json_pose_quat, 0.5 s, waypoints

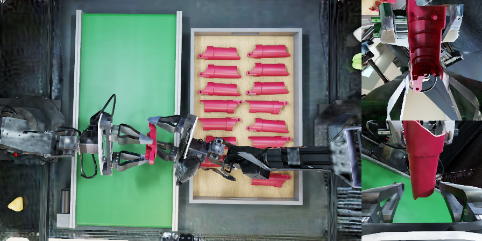R 3 93 160, 28 96 -4, 79 -21 58, 58. L -38 91 219, -2 -99 -15, 81 -10 58, 38. Camera 10 -1 885, 3 3 -100, 2 -100 -3
{"right": {"position": [0.003, 0.093, 0.160], "rotation": [0.227, -0.418, -0.588, -0.655], "gripper": 0.058}, "left": {"position": [-0.038, 0.091, 0.219], "rotation": [0.577, 0.679, 0.340, -0.301], "gripper": 0.038}}

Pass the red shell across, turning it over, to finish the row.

{"right": {"position": [0.003, 0.095, 0.163], "rotation": [0.228, -0.417, -0.585, -0.657], "gripper": 0.000}, "left": {"rotation": [0.577, 0.679, 0.340, -0.302], "gripper": 0.000}}
